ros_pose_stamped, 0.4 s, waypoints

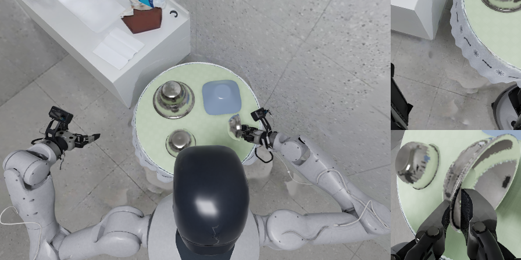R 386 -162 118, 43 76 -48, 51 -65 -57, 8. L 355 434 264, 72 -33 -61, -42 -91 -1, 121. Camera 43 14 1142, 32 1 -95, 0 -100 -1
right_pose: {position: {x: 0.3864, y: -0.1621, z: 0.1177}, orientation: {x: -0.848, y: -0.149, z: -0.324, w: 0.392}}
right_gripper: {position: 0.0077}
left_pose: {position: {x: 0.3551, y: 0.4339, z: 0.2642}, orientation: {x: 0.876, y: -0.192, z: 0.432, w: 0.092}}
left_gripper: {position: 0.1206}

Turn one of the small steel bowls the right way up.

right_pose: {position: {x: 0.3960, y: -0.1197, z: 0.1082}, orientation: {x: -0.837, y: -0.327, z: -0.350, w: 0.265}}
right_gripper: {position: 0.0000}
